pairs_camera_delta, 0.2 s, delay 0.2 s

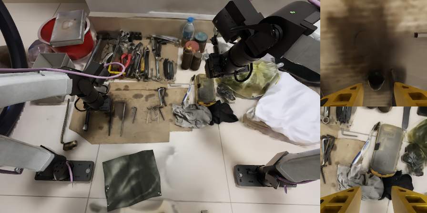R 184 -116 491, -6 5 100, 99 -16 6, 31. L -242 11 653, 2 35 94, 100 2 -3, 33. Camera 617, -1 -46 -89

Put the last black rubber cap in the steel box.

R: position x=+0 y=+0 z=+0 grip=-1 | L: position x=-2 y=+4 z=+14 rotation rx=+0.8 ry=-0.7 rz=-0.2 grip=-1
